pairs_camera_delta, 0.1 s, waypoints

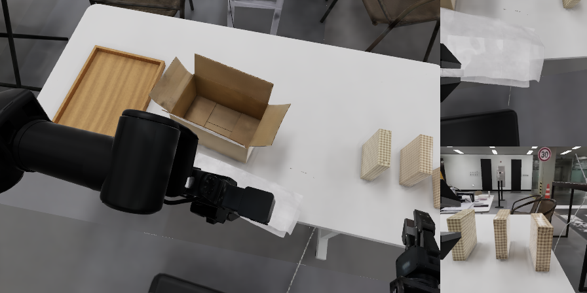R 403 155 641, 31 -71 63, -6 65 76, 30. L 29 129 648, 40 38 83, -33 91 -26, 10. Camera 789, 0 -41 -91

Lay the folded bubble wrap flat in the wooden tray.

R: position x=+0 y=+0 z=+0 rotation rx=-0.1 ry=+0.1 rz=+0.1 grip=+1 | L: position x=-38 y=-10 z=+3 rotation rx=+0.6 ry=-0.7 rz=-0.9 grip=-10
